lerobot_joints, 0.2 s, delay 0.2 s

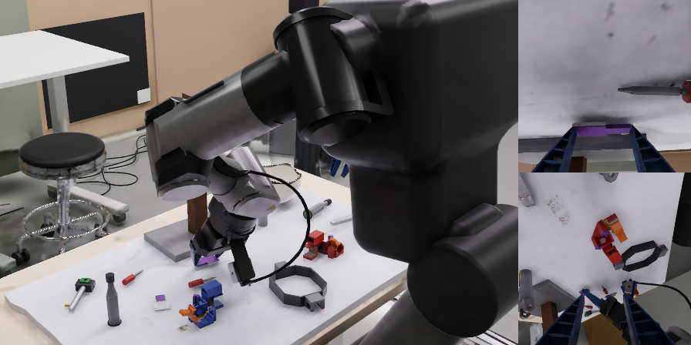R joints -24 -66 23 -82 -107 79 26, 323 -251 159, -6 65 -76, -90 29 32, 38. L joints -60 28 -91 -86 -164 -58 -2, 433 44 19, 54 -8 -84, 16 99 1, 49. Camera -554 884 768, 65 -65 -40, -71 -70 0
{"right_j1.pos": -24.0, "right_j2.pos": -65.8, "right_j3.pos": 22.9, "right_j4.pos": -81.8, "right_j5.pos": -107.3, "right_j6.pos": 79.3, "right_j7.pos": 26.0, "right_grip.pos": 38, "left_j1.pos": -60.3, "left_j2.pos": 28.2, "left_j3.pos": -90.7, "left_j4.pos": -85.9, "left_j5.pos": -163.9, "left_j6.pos": -57.8, "left_j7.pos": -2.4, "left_grip.pos": 48}

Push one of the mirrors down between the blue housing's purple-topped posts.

{"right_j1.pos": -24.0, "right_j2.pos": -65.8, "right_j3.pos": 22.9, "right_j4.pos": -81.8, "right_j5.pos": -107.3, "right_j6.pos": 79.3, "right_j7.pos": 26.0, "right_grip.pos": 38, "left_j1.pos": -60.7, "left_j2.pos": 31.0, "left_j3.pos": -90.5, "left_j4.pos": -92.7, "left_j5.pos": -164.2, "left_j6.pos": -61.6, "left_j7.pos": -3.4, "left_grip.pos": 6}
